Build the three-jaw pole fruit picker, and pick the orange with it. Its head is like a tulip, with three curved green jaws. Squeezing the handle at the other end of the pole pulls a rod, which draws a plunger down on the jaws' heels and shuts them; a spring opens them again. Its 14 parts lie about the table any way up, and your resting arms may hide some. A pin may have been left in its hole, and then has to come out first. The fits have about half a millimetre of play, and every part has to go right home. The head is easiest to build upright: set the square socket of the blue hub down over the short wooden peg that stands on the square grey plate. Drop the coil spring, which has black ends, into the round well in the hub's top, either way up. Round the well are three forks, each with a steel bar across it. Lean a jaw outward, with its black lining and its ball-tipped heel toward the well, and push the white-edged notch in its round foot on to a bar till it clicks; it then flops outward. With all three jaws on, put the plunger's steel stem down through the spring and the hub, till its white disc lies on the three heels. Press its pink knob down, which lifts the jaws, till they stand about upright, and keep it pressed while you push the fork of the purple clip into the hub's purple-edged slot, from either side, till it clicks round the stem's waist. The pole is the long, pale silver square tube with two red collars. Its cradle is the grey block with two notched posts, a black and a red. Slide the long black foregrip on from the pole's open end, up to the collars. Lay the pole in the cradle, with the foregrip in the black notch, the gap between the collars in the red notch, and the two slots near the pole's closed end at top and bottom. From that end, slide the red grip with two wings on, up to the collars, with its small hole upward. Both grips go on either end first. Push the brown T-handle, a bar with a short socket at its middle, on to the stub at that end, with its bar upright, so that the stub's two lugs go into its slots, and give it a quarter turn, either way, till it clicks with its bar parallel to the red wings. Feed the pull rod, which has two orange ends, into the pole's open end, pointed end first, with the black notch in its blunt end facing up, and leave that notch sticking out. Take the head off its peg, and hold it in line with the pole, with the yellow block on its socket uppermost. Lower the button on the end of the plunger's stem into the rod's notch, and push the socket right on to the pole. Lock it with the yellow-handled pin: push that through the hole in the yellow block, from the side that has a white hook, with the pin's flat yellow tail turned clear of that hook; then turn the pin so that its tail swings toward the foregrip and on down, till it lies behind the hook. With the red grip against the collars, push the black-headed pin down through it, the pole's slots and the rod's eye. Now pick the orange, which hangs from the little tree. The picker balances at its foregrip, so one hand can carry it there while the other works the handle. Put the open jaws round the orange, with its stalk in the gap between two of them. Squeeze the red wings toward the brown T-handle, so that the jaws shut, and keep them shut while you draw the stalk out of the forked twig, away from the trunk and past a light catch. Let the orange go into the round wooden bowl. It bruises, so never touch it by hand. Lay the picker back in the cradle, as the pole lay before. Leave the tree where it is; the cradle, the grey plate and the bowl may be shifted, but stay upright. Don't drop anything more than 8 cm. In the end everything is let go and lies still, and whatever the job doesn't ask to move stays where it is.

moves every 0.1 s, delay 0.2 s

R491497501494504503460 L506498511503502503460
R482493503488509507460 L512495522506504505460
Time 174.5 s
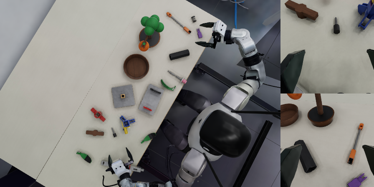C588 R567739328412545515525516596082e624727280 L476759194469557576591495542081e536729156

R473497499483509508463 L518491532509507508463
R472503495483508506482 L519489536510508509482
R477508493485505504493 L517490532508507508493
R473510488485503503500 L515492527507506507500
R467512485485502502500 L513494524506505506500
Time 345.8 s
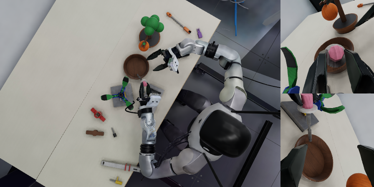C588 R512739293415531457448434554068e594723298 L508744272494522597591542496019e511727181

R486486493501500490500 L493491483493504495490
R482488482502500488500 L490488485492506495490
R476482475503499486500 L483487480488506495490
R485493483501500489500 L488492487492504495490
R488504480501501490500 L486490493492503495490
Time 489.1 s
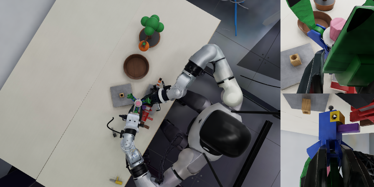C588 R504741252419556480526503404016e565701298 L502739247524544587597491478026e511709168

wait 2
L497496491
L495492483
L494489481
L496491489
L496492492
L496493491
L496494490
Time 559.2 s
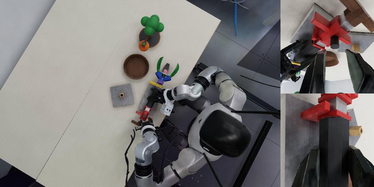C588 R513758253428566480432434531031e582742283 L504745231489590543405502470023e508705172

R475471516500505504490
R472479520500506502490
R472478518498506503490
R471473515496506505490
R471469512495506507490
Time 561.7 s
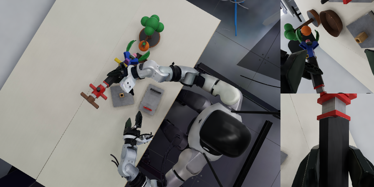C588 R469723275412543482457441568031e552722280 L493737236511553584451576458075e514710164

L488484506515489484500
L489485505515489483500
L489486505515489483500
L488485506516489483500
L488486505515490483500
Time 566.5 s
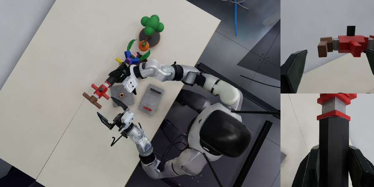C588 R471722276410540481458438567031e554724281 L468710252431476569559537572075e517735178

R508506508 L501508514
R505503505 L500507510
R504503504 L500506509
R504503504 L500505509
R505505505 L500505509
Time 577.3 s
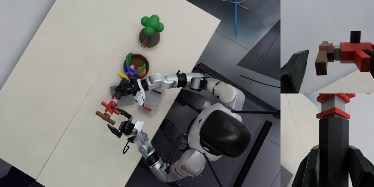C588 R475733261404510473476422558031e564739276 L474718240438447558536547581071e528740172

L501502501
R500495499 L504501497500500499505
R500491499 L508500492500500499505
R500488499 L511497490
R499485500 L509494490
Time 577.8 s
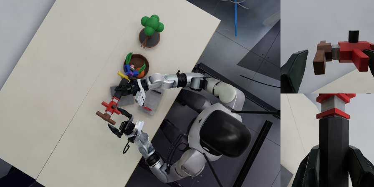C588 R476733261404511473475422557031e564739276 L475719240438449560537547580074e529740171

R499486500 L507494492
R499490500 L503496494
R500491500 L503497494
R500490499 L504498493
R500489499 L505498492
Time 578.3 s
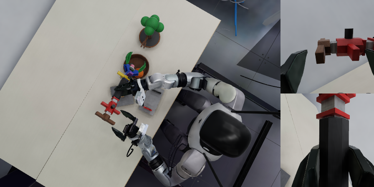C588 R475730261404511473475422557031e563738276 L479718237439449560538548579075e532739168

R500489500 L505497493
R500491500 L503497495
R499493500 L501497497
R499495500 L500498498
R499495500 L500499498
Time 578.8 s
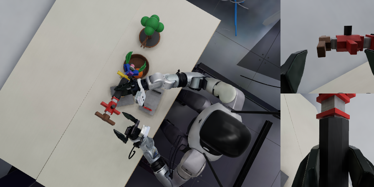C588 R476728261404511473475422557031e563738276 L480718235438449560538548580075e533738166

R500496500 L500499498
R500496500 L500499498
R500497500 L500499498
R500497500
R500498499
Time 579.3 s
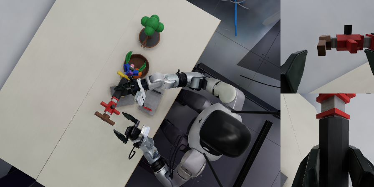C588 R475727261404510473475422557031e563737276 L480718235438448559537547580075e533738166

hold
hold
hold
hold
hold
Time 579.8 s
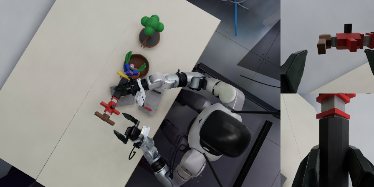C588 R475726261404510473476422557031e563737276 L480717235438448559537547580075e534738165

hold
hold
hold
hold
hold
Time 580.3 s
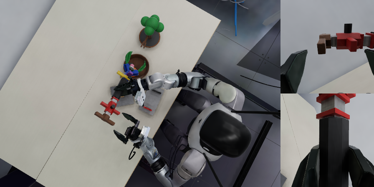C588 R475726261404510473476422557031e563737276 L480717235438448559537547580075e534738165

hold
hold
hold
hold
hold
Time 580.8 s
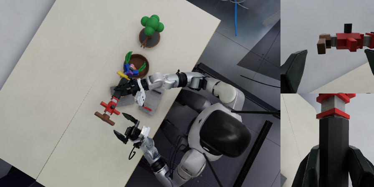C588 R475726261404510473476422558031e563737276 L480717235438448559537547580075e534738165

L506487497
L512475493
L513463493
L511459494
L508462496
L494486503
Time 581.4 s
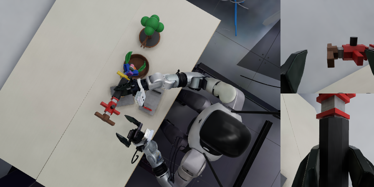C588 R475726261404510473476422557031e563737276 L484709233438448559537547580075e534735162

L480507510
R502491500502500499490 L480515509
R504481501504500497490 L490513505
R513496499508501491490 L498506502
R521517500510502485490 L499503501
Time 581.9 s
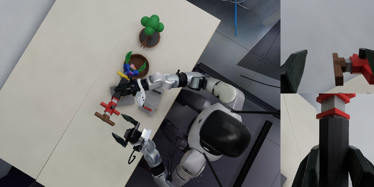C588 R476725261405511472475421556031e563737277 L480704234438448558537546581075e531734163

R518523500508502487490 L499503501
R520526499506502488490 L499503501
R523528497506501488490
R528533494508500486490
R518522498506501491490
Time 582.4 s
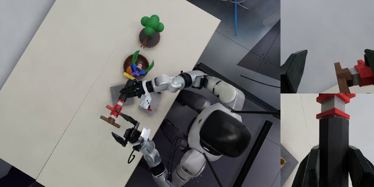C588 R483729259408529474462421548031e565738278 L480705234438448559537547580075e531735163

R522519498505500491490
R528520498506499489490
R536524497508499486490
R524516500505501491490
R526513498504500491490
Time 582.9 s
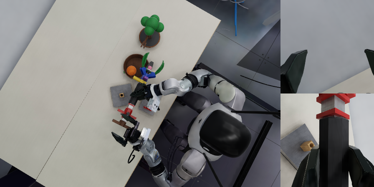C588 R495739256415546476448424539031e571740280 L480705235438448559537547580075e531735164

R529513500504499491490
R533514499504499489490
R528512499503499491490
R519509500502500494490
R513513502501501495490
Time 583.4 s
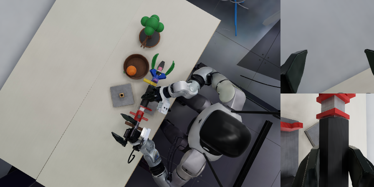C588 R507743254423559476436429531031e575740283 L480705235438448559537547580075e531735164

R508515505501502496490
R506517505501502497490
R504514504e512508494
R504514503e511507493
R503513506501502497490
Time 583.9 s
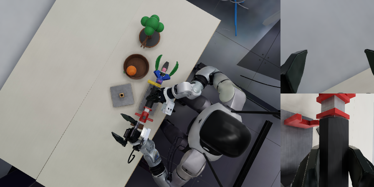C588 R512747253426563475433432529031e579741283 L480705235438448559537547580075e531735164

R502512507501503498490
R503513506501503497490
R503511505500502497490
R502509505
R502508504
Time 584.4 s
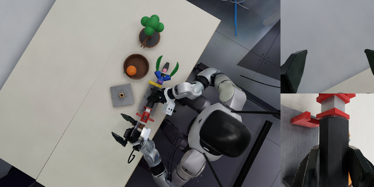C588 R513750253427563475432432528031e581743282 L480705235438448559537547580075e531735164

R502507505500503498490
R502506505500503498490
R502506506500503498490
R501505504
R500503503
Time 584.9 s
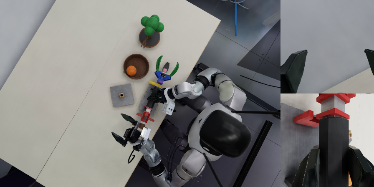C588 R513751253427564475431433528031e582743282 L480705235438448559537547580075e531735164

R500501502
hold
hold
hold
hold
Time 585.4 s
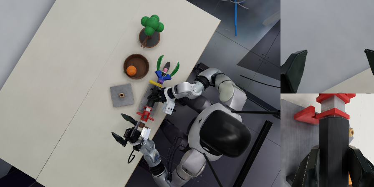C588 R513752254428565477431434529031e583743281 L480705235438448559537547580075e531735164

R500501501500501503490
R501503502500503505490
R500503501500502504490
R499502499500501503490
R499504498
R500508498
R500508497
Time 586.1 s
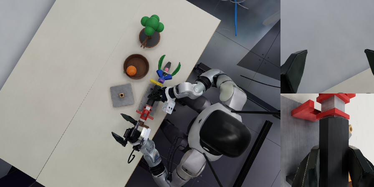C588 R513753255424561480436431532031e586744281 L480705235438448559537547580075e531735164

R501509497
R501509497
R501508497
R501510497
R501512498
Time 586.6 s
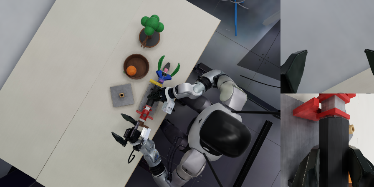C588 R513755255423560480436430532031e587744280 L480705235438448559537547580075e531735164

R500500500500500500490
R500500500
hold
hold
hold
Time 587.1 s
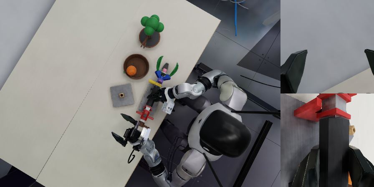C588 R513756254423560479437429532031e587745280 L480705235438448559537547580075e531735164

R502493499502501499490
R504485499504502497490
R503487499503502497490
R502492498
R502500498
R501499498
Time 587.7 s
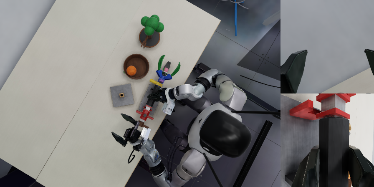C588 R513752255424563483436430531031e584744280 L480705235438448559537547580075e531735164

R501499498
R501499497
R500499498
hold
hold
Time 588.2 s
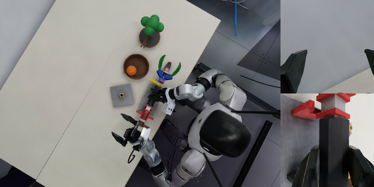C588 R514752255424563483435430531031e584744280 L480705235438448559537547580075e531735164

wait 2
R500500498499500501490
R500500498499500502490
R500501498
R500503498
R500506499
R501509500
R501510500
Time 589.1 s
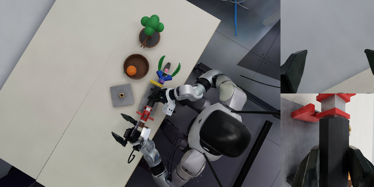C588 R514752254423561483437429531031e585744280 L480705235438448559537547580075e531735164

R501510500
R500510500
R501510500
R501510500
R501511500
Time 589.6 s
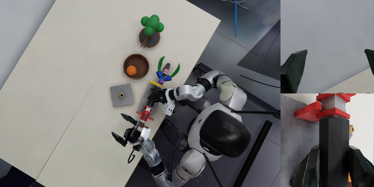C588 R513755254423561483437429531031e586745279 L480705235438448559537547580075e531735164

R501511500
R501508500
R501505500
R501503500
R502503500
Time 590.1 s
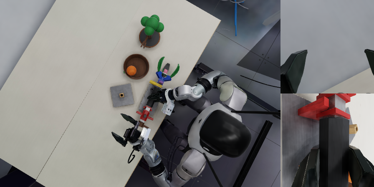C588 R513758254423561483437429531031e587745279 L480705235438448559537547580075e531735164

R502503500
R502503500
R501503500
R501503500
R501503500
R501503500
R501502500
R501502500
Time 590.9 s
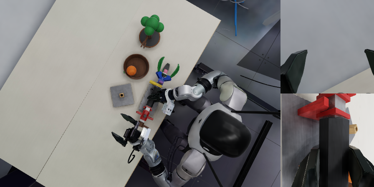C588 R513758254422561483437429531031e588745279 L480705235438448559537547580075e531735164

R501502500
R501502500
R501502500
R501502500
R501502500
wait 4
R501500500
R500499499500500501490
R500498499500500501515
R500498499500499501515
R500498499500499501511
R498495499
R497494501
R497494501
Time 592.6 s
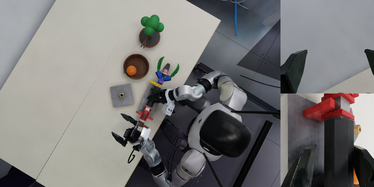C588 R514759253424562482436430531045e588745279 L480705235438448559537547580075e531735164

R497494501
R498495500
R499496500
R508492502
R516486504
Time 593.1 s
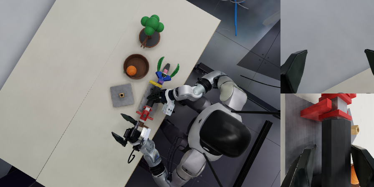C588 R514758253423561481437429531045e588745279 L480705235438448559537547580075e531735164

R524478506
R527473506
R520470504
R511470502
R504481501e488503496
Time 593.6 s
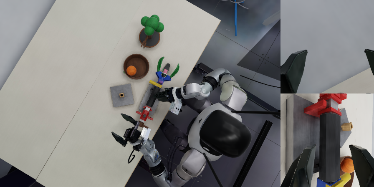C588 R522750255423560481437429530045e592744281 L480705235438448559537547580075e531735164

R503494501e496504494
R502501502
R501502502
R501502501
R501502501
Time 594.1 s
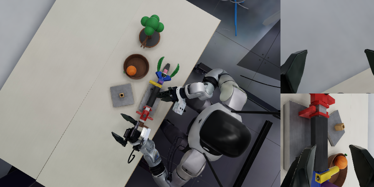C588 R523743255422560481438428531045e589744281 L480705235438448559537547580075e531735164

hold
hold
hold
hold
hold
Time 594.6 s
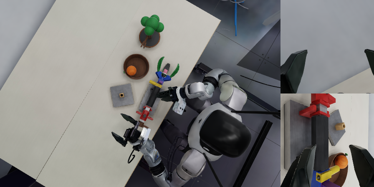C588 R523744255422560481437428531045e589744281 L480705235438448559537547580075e531735164

hold
hold
hold
hold
hold
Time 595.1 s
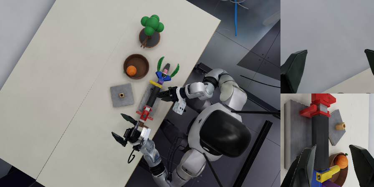C588 R523744255422560481437429531045e589744281 L480705235438448559537547580075e531735164

hold
hold
hold
hold
hold
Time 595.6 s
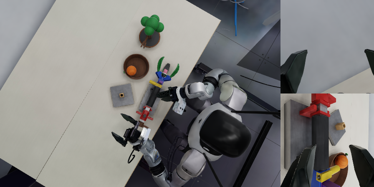C588 R523744255422560481437429531045e589744281 L480705235438448559537547580075e531735164

done
